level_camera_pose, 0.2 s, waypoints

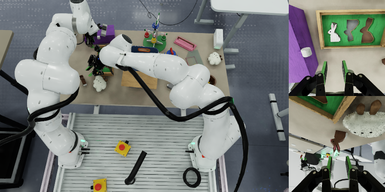R -318 1029 588, -69 69 -20, 44 19 -88, 37. L -325 1036 806, 0 100 2, 1 2 -100, 41. Camera 1149, 2 92 39, 100 -2 0
R420757397431569480544519412037 L419759452500600502501502400041

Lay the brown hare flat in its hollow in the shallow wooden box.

R414761397432570479541512410037
